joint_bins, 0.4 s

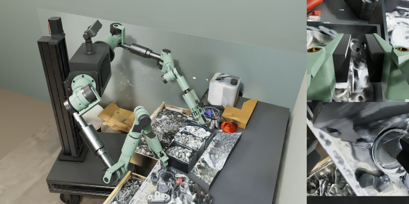R joints 126 -60 -71 -119 45 140 -15, 416 -449 56, 31 2 -95, 60 -78 18, 75. L joints 6 95 -13 -62 -48 59 -67, 641 -125 90, 54 -41 -74, -45 -88 16, 15. Camera 494 -1559 1190, -9 82 -56, 99 11 0

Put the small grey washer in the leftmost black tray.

128 128 128 128 128 128 128 255 114 112 117 91 121 158 119 117
